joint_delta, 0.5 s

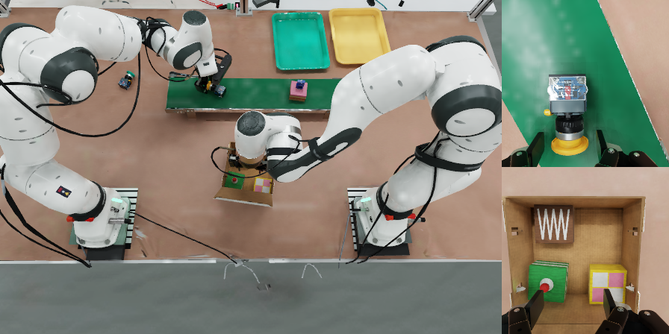R joints 20 15 57 -134 -21 140 101, 106 -25 138, 0 0 -100, -15 -99 0, 70. L joints -27 28 -11 -111 8 139 72, 490 144 94, 0 0 -100, -91 43 0, 61. Camera -224 -12 1124, 33 -2 -95, -1 -100 1

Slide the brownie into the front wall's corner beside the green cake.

R504521465496479520488481 L503467498504488463507501
